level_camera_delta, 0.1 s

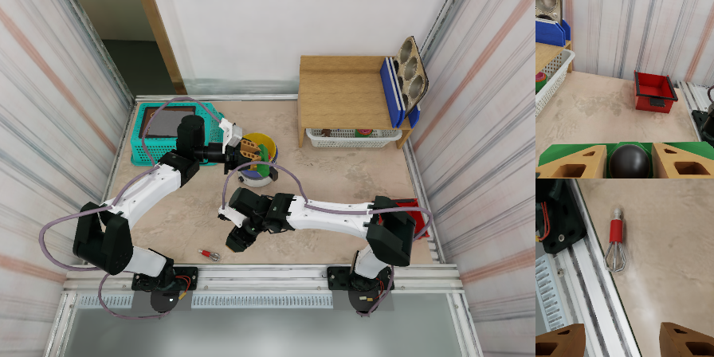R -107 844 261, -57 81 -11, 37 38 85, 38. L -39 682 451, 99 15 3, 6 -17 -98, 22. Camera 960, -1 88 48, 100 1 0

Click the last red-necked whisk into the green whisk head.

R478521494508496482499 L500498500501502499478
